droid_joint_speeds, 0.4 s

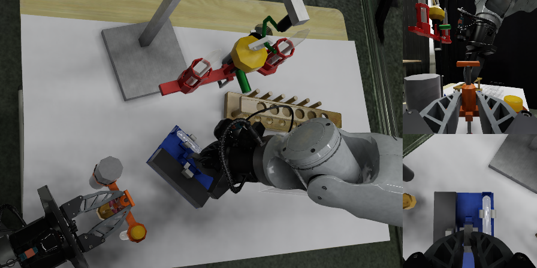R joints -30 -25 -9 -127 85 42 -26, 291 -119 157, 22 29 -93, 73 -68 -4, 10. L joints 106 -43 -46 -91 -27 -49 -26, 224 34 177, 41 -91 10, -91 -41 -2, 16. Camera 149 203 924, 22 -38 -90, -10 -93 37

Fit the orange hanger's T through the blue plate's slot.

[0.11, 0.25, -0.02, -0.10, -0.33, -0.02, 0.46, 1.00, 0.00, 0.00, 0.00, 0.00, 0.00, 0.00, 0.00, 1.00]
